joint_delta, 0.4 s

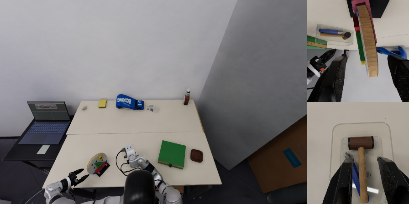R joints -56 15 24 12 65 66 -67, 321 112 90, 63 30 -72, 39 -92 -4, 30. L joints 17 93 -26 44 87 29 82, 189 377 123, 61 -54 -58, 63 77 -5, 49. Camera -62 -44 1023, 69 -2 -73, -3 -100 0

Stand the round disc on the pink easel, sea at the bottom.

R504501500498503503497501 L575574494475469492485501
